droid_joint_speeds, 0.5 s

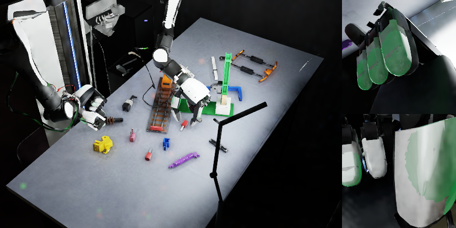R joints -68 -50 53 -80 60 -97, 222 -164 28, 21 16 -96, 61 -80 -1, 34, tips 34 101 73, 35 43 78, 22 75 8, 38 73 -4, 53 71 -16. L joints 30 -90 70 98 57 -70, 477 -4 26, 11 -70 -71, 99 15 0, 36, tips 27 -103 79, 26 -41 82, 19 -74 16, 36 -73 4, 52 -73 -7. Camera 999 -866 1044, -40 59 -70, 83 56 0

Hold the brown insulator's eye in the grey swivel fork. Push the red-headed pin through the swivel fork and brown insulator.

[-0.02, -0.09, 0.07, 0.01, -0.02, -0.02, 0.59, 0.000, 0.000, 0.000, 0.000, 0.000, 0.000, 0.000, 0.000, 0.000, 0.000, 0.000, 0.000, 0.000, 0.000, 0.000, 0.05, -0.04, 0.07, 0.05, -0.02, -0.06, 0.65, 0.000, 0.000, 0.000, 0.000, 0.000, 0.000, 0.000, 0.000, 0.000, 0.000, 0.000, 0.000, 0.000, 0.000, 0.000]
